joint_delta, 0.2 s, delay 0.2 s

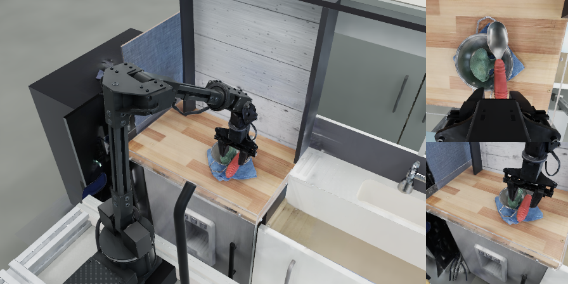R joints -10 7 26 8 54 -20, 299 -34 77, 5 10 -99, 7 -99 -9, 35. Camera -265 -367 708, 61 42 -67, 57 -82 0

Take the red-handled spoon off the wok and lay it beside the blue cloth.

R499497498489505516501
